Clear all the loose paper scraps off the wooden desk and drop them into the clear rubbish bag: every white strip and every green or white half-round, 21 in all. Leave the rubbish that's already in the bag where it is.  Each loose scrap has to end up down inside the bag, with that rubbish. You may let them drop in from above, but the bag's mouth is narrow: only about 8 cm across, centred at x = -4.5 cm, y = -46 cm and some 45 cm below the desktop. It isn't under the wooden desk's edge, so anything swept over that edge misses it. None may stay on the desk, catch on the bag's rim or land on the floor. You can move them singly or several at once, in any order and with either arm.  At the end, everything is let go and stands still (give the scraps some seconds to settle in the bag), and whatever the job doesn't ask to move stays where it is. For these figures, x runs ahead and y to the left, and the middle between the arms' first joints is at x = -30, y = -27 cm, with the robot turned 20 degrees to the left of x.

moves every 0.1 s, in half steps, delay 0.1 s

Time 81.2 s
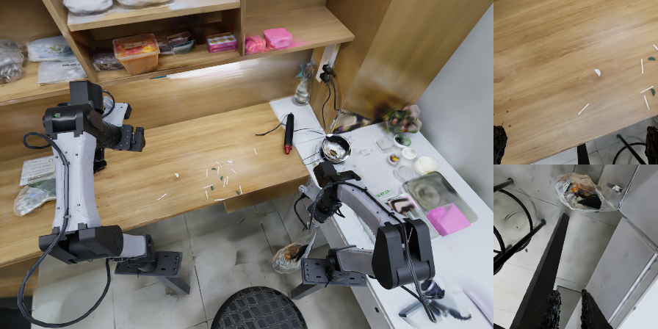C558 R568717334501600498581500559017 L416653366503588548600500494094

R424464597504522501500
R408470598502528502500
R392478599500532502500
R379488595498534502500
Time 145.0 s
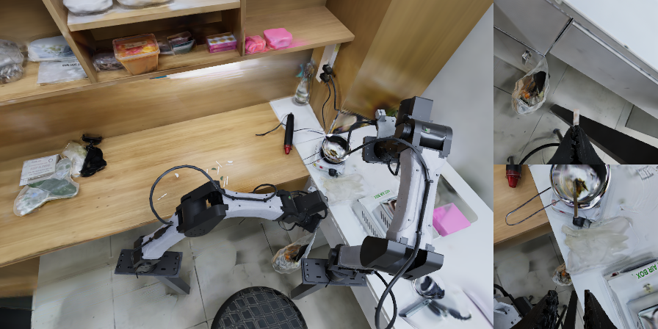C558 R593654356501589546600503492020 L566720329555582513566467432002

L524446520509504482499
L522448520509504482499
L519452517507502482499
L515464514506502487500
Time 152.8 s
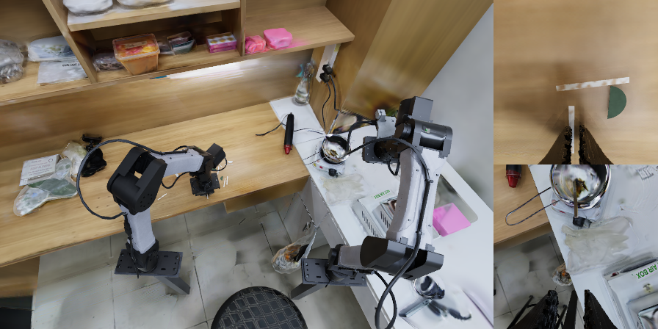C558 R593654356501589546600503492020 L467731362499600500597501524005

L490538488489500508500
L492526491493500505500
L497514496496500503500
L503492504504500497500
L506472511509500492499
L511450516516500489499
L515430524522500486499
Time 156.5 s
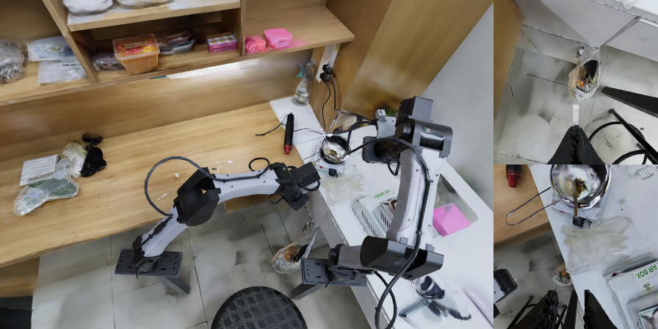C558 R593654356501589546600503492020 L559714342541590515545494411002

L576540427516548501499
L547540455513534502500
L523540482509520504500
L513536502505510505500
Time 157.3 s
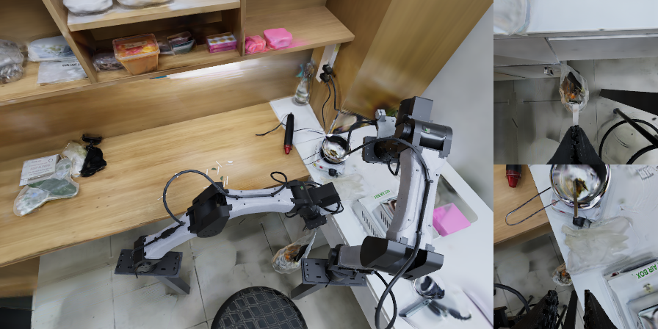C558 R593654356501589546600503492020 L568715330545589511524500403002

L505534507
L503520508
L505502507
L507490507
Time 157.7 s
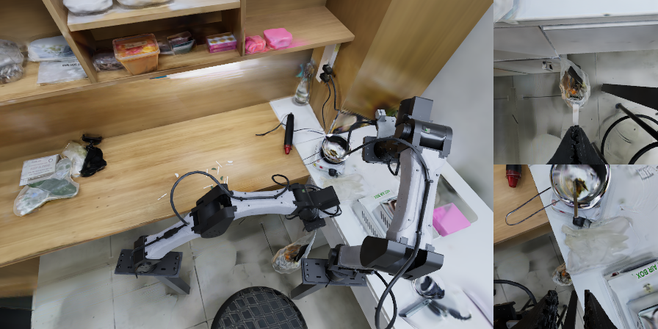C558 R593654356501589546600503492020 L568721330542590511523501403002

L507490507
L507492503
L504496501
L504496501
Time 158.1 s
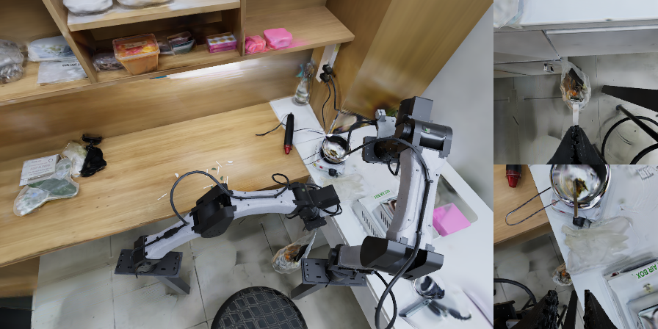C558 R593654356501589546600503492020 L569720331543590511523501403002

L504496499
hold
hold
hold
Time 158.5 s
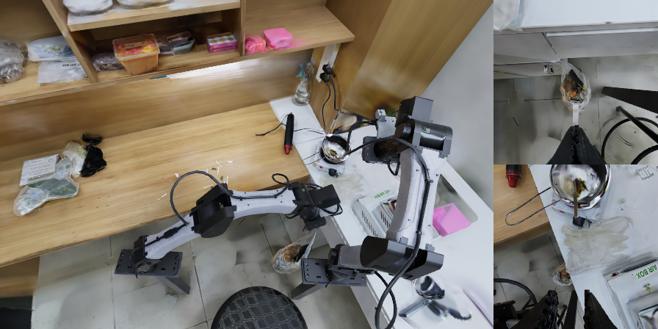C558 R593654356501589546600503492020 L569720331543589511523501403002

hold
L500498500500500500516
L500498500500500500516
L500498500500500500511
hold
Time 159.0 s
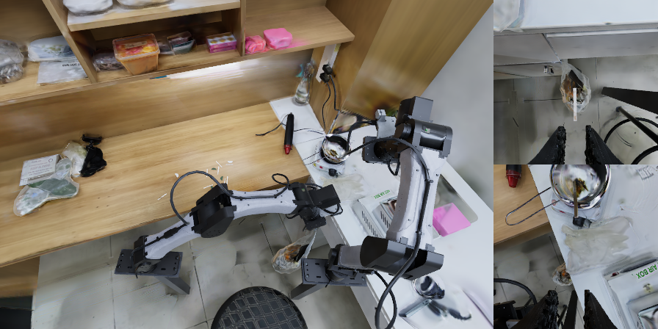C558 R593654356501589546600503492020 L569720331543589511523501403016

hold
hold
L487500506498496502500
L474502513496492503500
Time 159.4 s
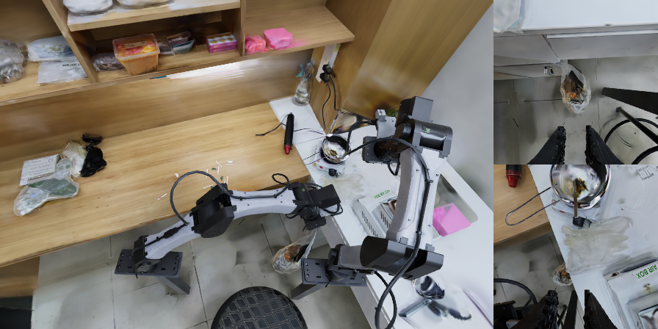C558 R593654356501589546600503492020 L569719331544589511523501403016

L450502525495484505500
L427500536491476506500
L419478545491470504500
L427452548491466496500
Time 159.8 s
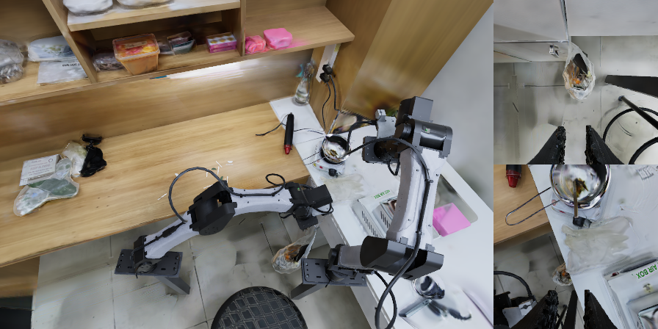C558 R593654356501589546600503492020 L559727335534593511531500405016

L433446547493466493500
L430456539493466495500
L425468536492466499500
L421476535492466501500
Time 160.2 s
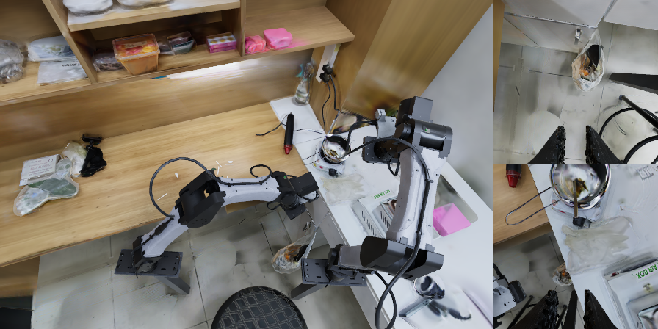C558 R593654356501589546600503492020 L548723343533594513545497411016

L419478537492466501500
L417476537492466501500
L418474539492466501500
L417476537492466501500
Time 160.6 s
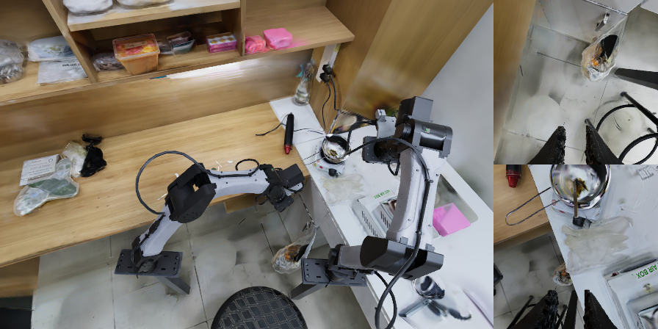C558 R593654356501589546600503492020 L537723351528595514559495419016

L415478536492466501500
L412482532492466503500
L412484530492466503500
L412484528491466504500
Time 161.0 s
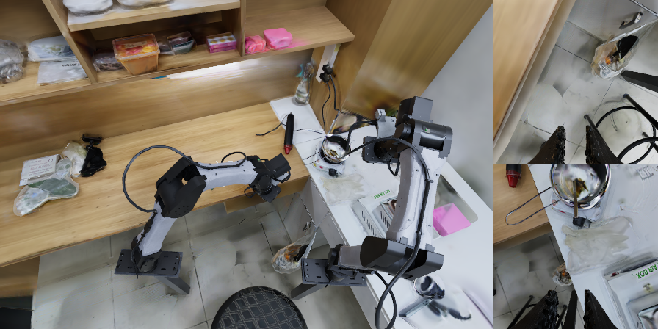C558 R593654356501589546600503492020 L525722358524596515571494430016

L410486529491466506500
L409486527491466506500
L407488523489468508500
L402490518489468508500
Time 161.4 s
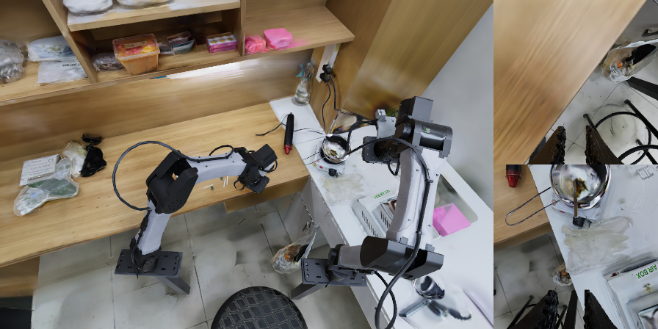C558 R593654356501589546600503492020 L514722367520596517582493443016

L399492516487468508500
L397494515488468510500
L401494514486468511500
L402494510486468511500
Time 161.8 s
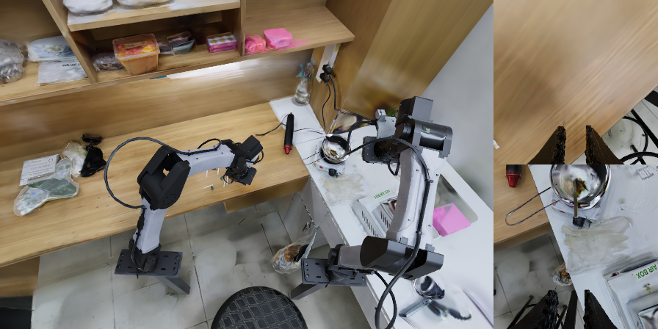C558 R593654356501589546600503492020 L502723375516597517590493457016

L402494508485466509500
L399496506483466509500
L399496506483466509500
L401494506483468509500
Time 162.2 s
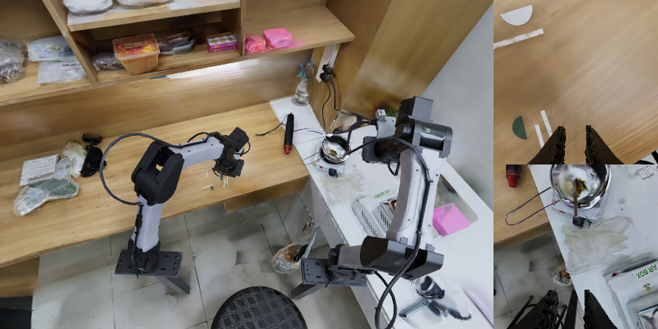C558 R593654356501589546600503492020 L489723382511598516596494473016

L409496502483470509500
L420496498483472509500
L434496494485476507500
L448496491487480506500
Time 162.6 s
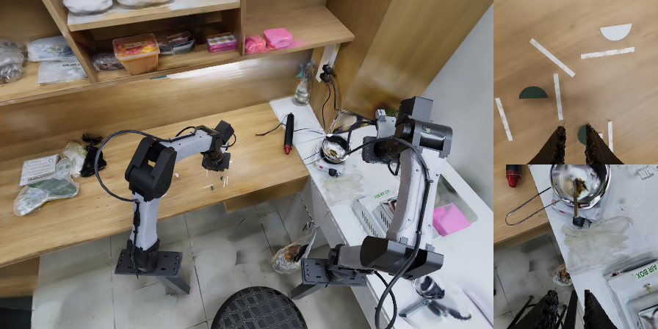C558 R593654356501589546600503492020 L477724387507599514599495487016

L455496490487484506500
L461498487487486506500
L467500484487488506500
L468506479485488507500
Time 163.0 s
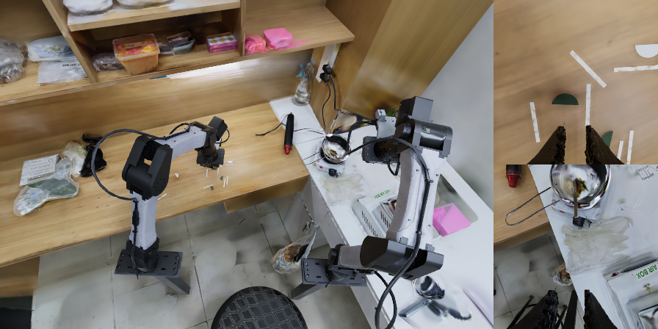C558 R593654356501589546600503492020 L472723390506599514600495492016

L470508479485488507500
L470508481485488507500
L468512481485488507500
L471514477485490507500
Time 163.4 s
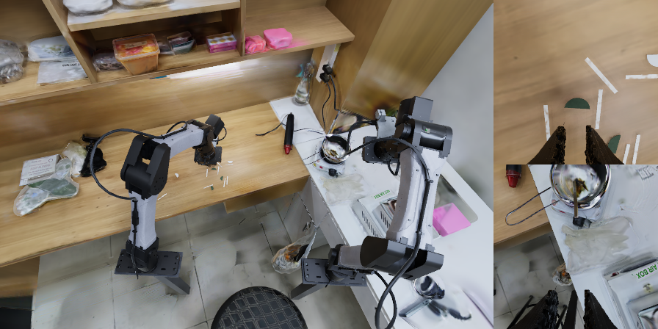C558 R593654356501589546600503492020 L470722392506599514600495496016

L477514474485492507500
L482514471485494507500
L484514470485496507500
L484514470485496507500
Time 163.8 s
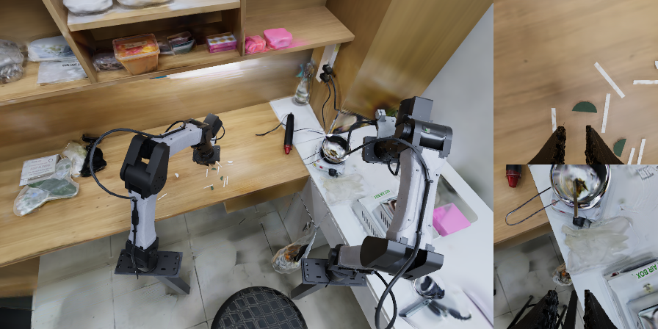C558 R593654356501589546600503492020 L469722392505599513600495497016

L484512470485496507500
L487510474487496504500
L490506481491496504500
L494504489
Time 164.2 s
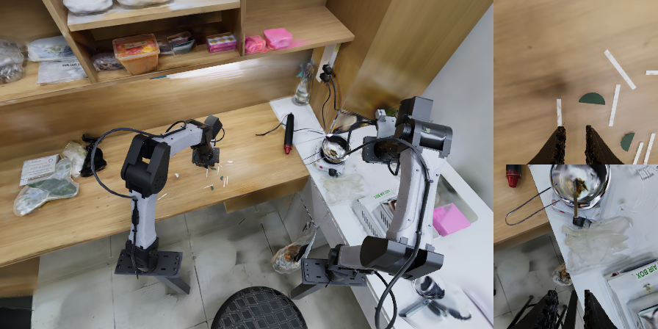C558 R593654356501589546600503492020 L468723389503600508600497499016

L497502494
hold
hold
hold
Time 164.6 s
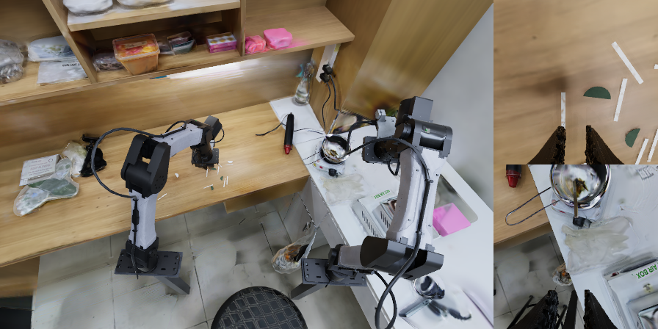C558 R593654356501589546600503492020 L467723388502600507600498500016

L497520496496500501510
L494540491491500504510
L494548489489502506505
L494546489489502506500
L496534491492502503500
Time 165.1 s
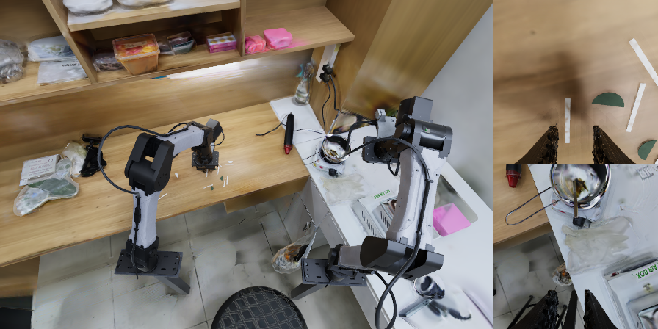C558 R593654356501589546600503492020 L466730387499600501600501500026

L499526492494502503500
L499526492494502503500
L496530491492502503500
L496536489492502503500
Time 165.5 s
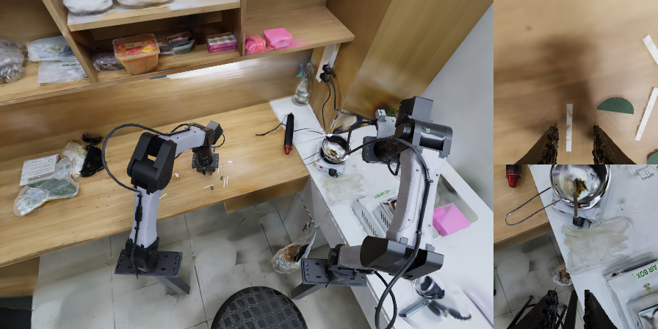C558 R593654356501589546600503492020 L466731386499600499600501500026

L496540487491502504500
L496542487491502504492
L496544487491502504492
L493544485491502506488
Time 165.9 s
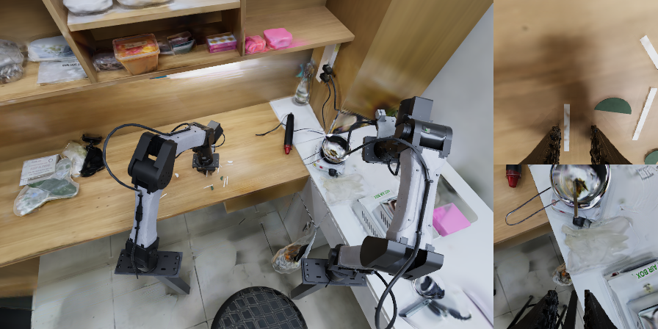C558 R593654356501589546600503492020 L467731387500600498600500500019

L489544486493502507491
L489544484493502507492
L489546484491502508500
L489546484491502506493
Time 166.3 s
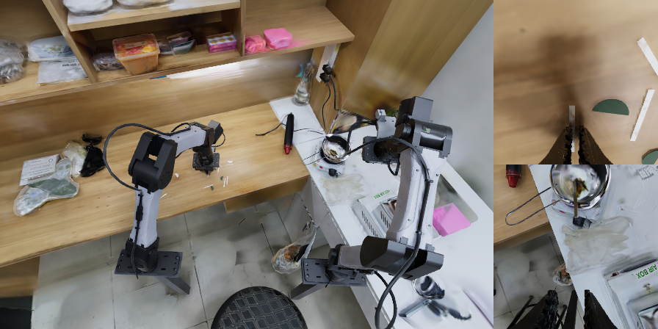C558 R593654356501589546600503492020 L467731387499600498600501500005

L489546484491502506500
L494530487497502505500
L497514492500502502500
L498494500506502499500
L501472506511502496500
L504452511517502495500
L507430515523502492499
L507434515521502492500
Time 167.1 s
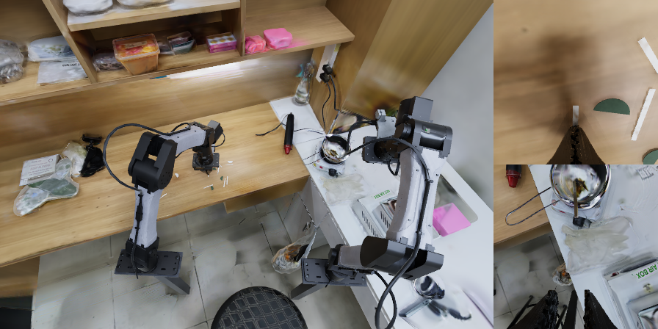C558 R593654356501589546600503492020 L467729387500600500600500500002

L504448513519502492500
L501470508513502496499
L501480504510502498499
L501478506510502498499
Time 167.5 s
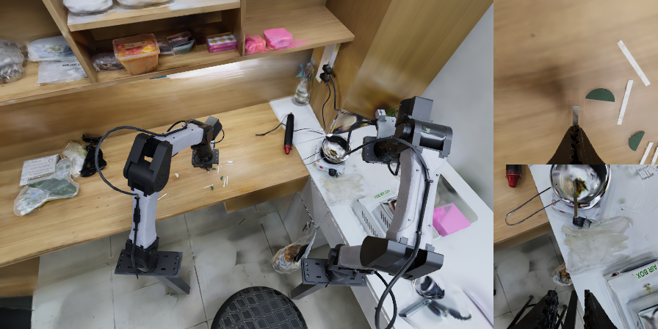C558 R593654356501589546600503492020 L467725388502600503600498500002

L501478506509502496499
L501478506509502496499
L503478506510502498499
L503478506510502498499
L503482508510502498499
L501490506506502499499
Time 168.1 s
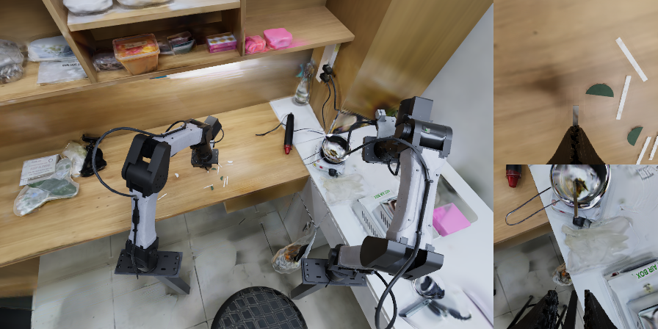C558 R593654356501589546600503492020 L467723388503600506600497500002

hold
hold
hold
hold
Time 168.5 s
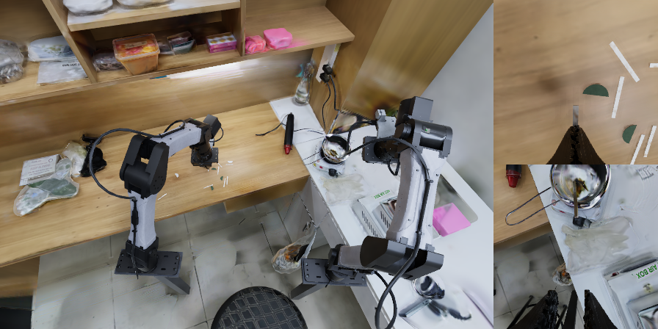C558 R593654356501589546600503492020 L467722388503600507600497500002

hold
L500504498
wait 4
L514502499502506500499
L555502500508520497499
L612502500517540493499
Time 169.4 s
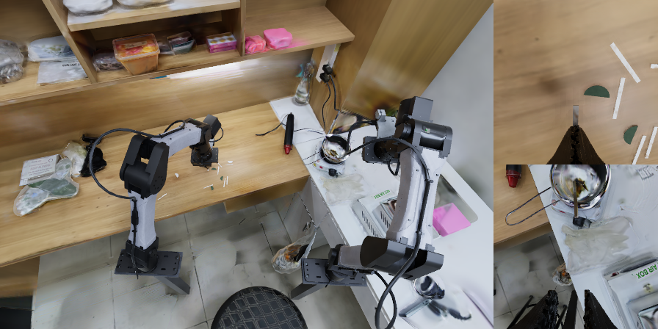C558 R593654356501589546600503492020 L468722389503600508600497498002

L685498489526564487499
L745494471535582481499
L785490448542594474499
L705494466533566480499
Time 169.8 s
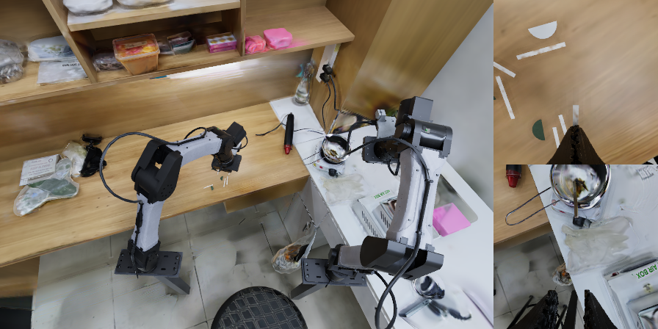C558 R593654356501589546600503492020 L501721380516597519590493458002

L711488441534570475499
L727480408535576471500
L763470358540588464500
L706476381531568470500
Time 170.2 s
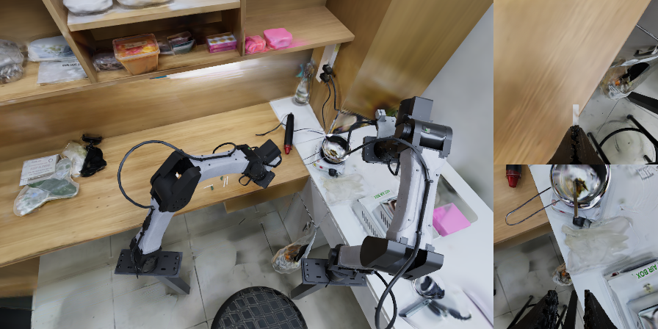C558 R593654356501589546600503492020 L535718364535591523565494424002

L685472365529566468500
L657470378525556469500
L645470382523552467500
L619474397517542472500
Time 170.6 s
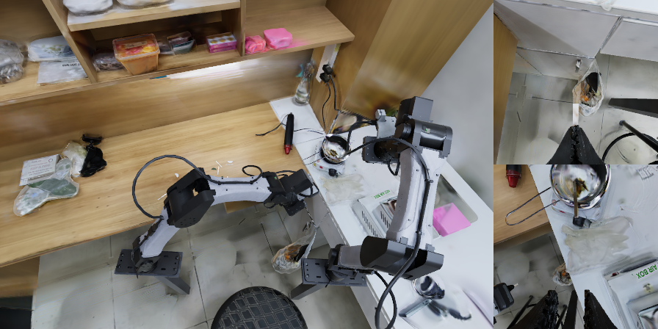C558 R593654356501589546600503492020 L559715339553583518535499406002

L578484439511526480500
L550490487505510485500
L534496518502500487500
L530498519502498489500
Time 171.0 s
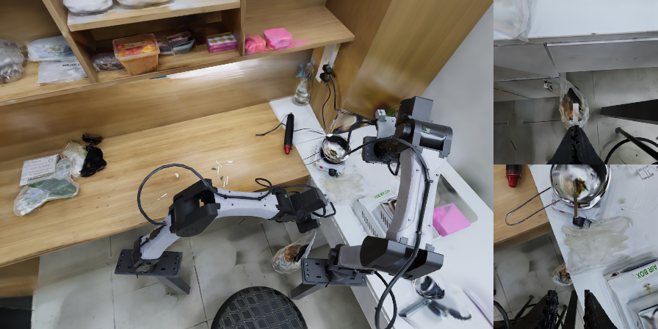C558 R593654356501589546600503492020 L565713329559580515523501403002

L529498515500500490500
L529500513500500490500
L524500510501500492500
L515498505
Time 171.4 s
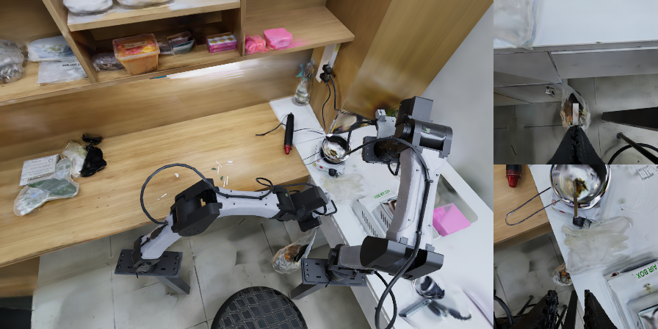C558 R593654356501589546600503492020 L567714331561578516524501403002

L510494500
L506494499
L504496497
hold
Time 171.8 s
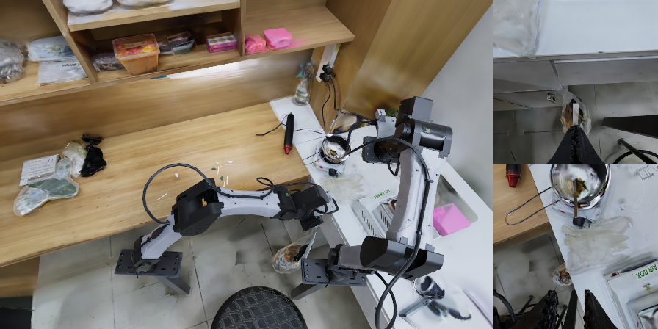C558 R593654356501589546600503492020 L569713331562576516524501403002

hold
L498504498
L498502498
L498504498
L498502498
L498502498
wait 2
L498502498498500502523
L498502498500500502522
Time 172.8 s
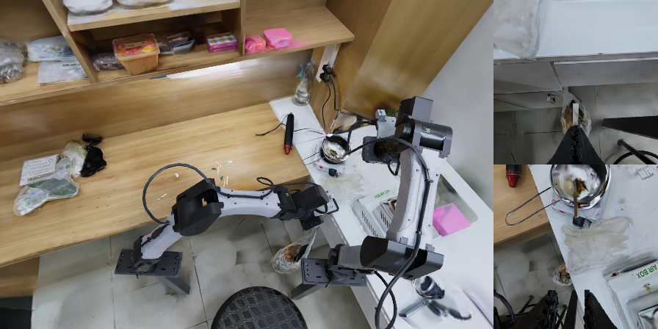C558 R593654356501589546600503492020 L569712331562576516524501403008

L498502498500500502515
L496504499
L496504499
L496504499
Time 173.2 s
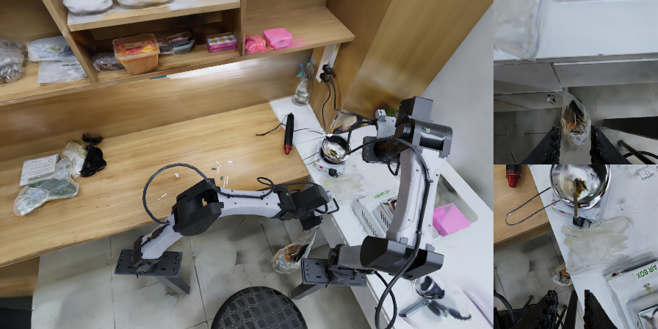C558 R593654356501589546600503492020 L569712331563576516524502403023

L496504499
L498504498
hold
L495504507
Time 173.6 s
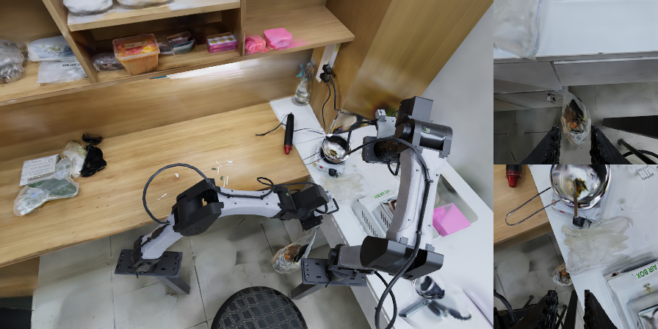C558 R593654356501589546600503492020 L569713331562577516524502403023

L483506528503500506500
L464512559508502513500
L439520599514502520500
L412524630515502528500
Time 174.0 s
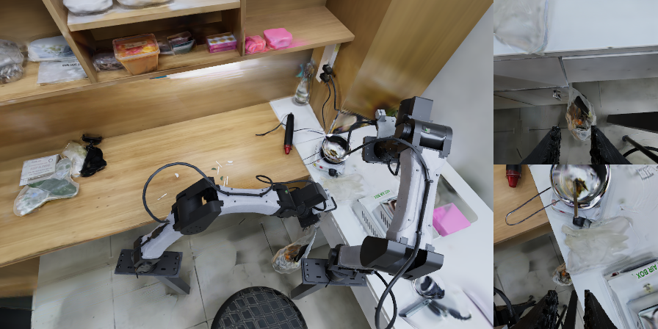C558 R593654356501589546600503492020 L565714338559579519523506403023

L387528647517506536500
L361532650516512542500
L341530645515516546500
L323526634511522549500
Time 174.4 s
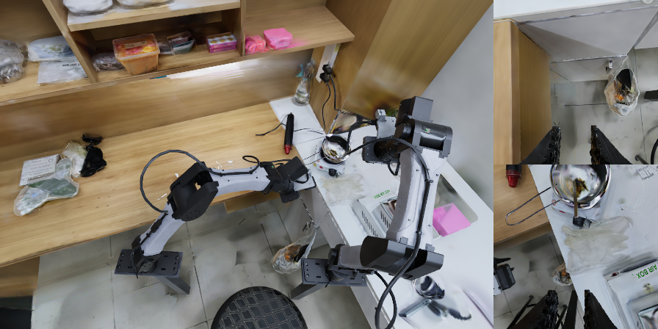C558 R593654356501589546600503492020 L546719365543586526522518404023

L308524618505524550500
L296520598497528551500
L292514577491530548500
L294508554486532545500
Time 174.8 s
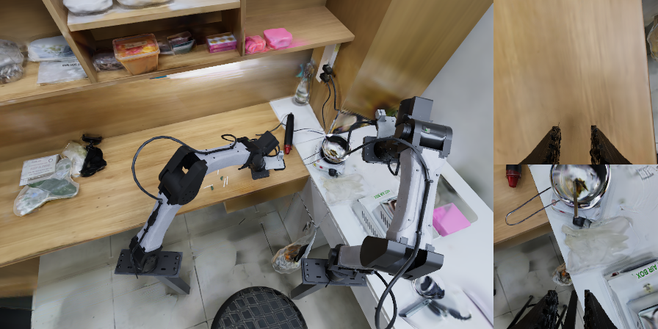C558 R593654356501589546600503492020 L515724388523594525510523403023

L305500534483532540500
L321494512479530532500
L343488496478528526500
L367482482477526520500
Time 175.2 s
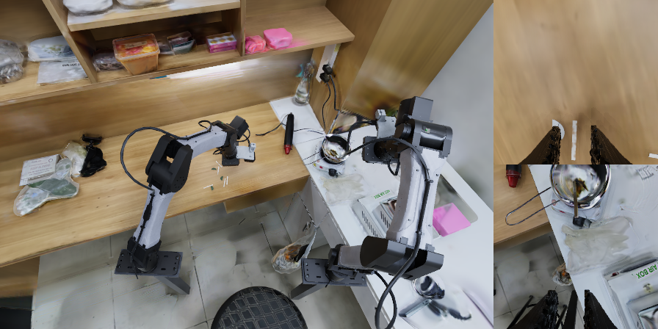C558 R593654356501589546600503492020 L487727398509598516498516401023

L397480472481522516500
L431476466484518511500
L463474464489514506500
L481474465492508503500
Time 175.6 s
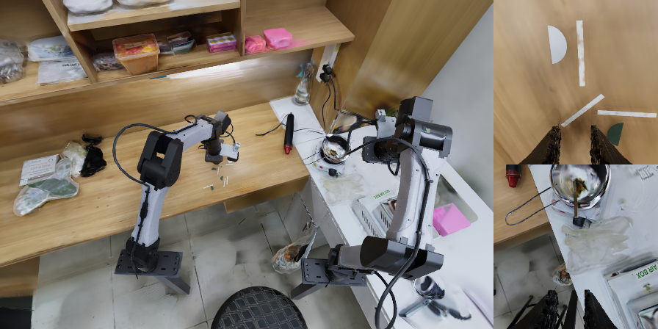C558 R593654356501589546600503492020 L475727398503600509489509401023

L488472470494504501500
L488472470
L489472472
L489472472
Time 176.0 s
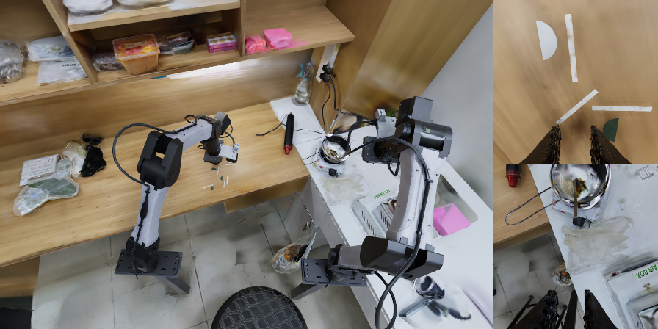C558 R593654356501589546600503492020 L474727397503600508487508401023

L492474477
L495482485
L498494490
L499504494
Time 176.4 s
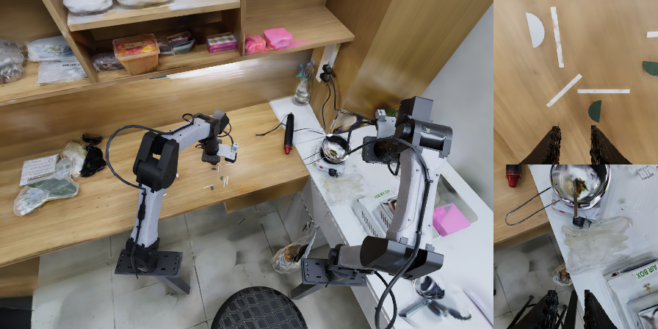C558 R593654356501589546600503492020 L473723395503600507487508401023

L500506498
L500504500
hold
L500504502
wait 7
L498522498496500503500
L497540492491500506500
L494552491489500506500
L494560487487500506500
